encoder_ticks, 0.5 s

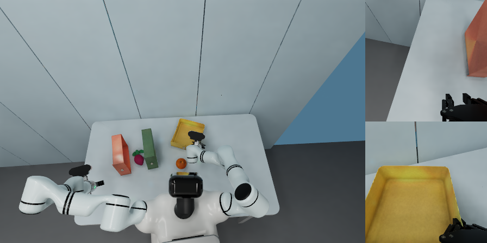R joints 66 117 -157 -46 23 60 106, 475 -142 49, 58 -22 -78, -36 -93 0, 2. L joints -14 -28 164 115 -21 -15 -97, 220 458 156, 33 7 -94, 24 -97 1, 29. Camera -153 10 1371, 52 -3 -85, -8 -100 -1
2798,3374,259,1525,2313,2732,3254,2,1892,1734,3914,3351,1813,1877,943,29

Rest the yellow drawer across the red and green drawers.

2806,3271,287,1320,2344,2834,3258,0,1892,1734,3914,3351,1813,1877,943,30
